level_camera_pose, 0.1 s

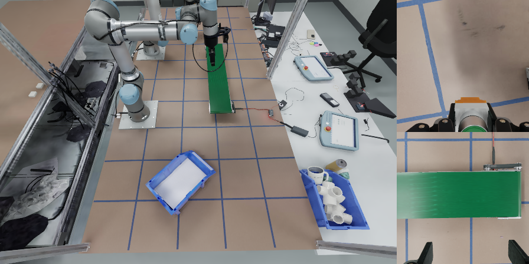R 78 679 895, 12 99 1, 2 0 -100, 89. L -84 884 1771, -1 100 0, -17 0 -99, 37. Camera 1013, -1 86 51, 100 1 0
R519670474512599501502500400089 L479721693499600500483500401037

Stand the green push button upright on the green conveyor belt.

L501721676499600500487500401021
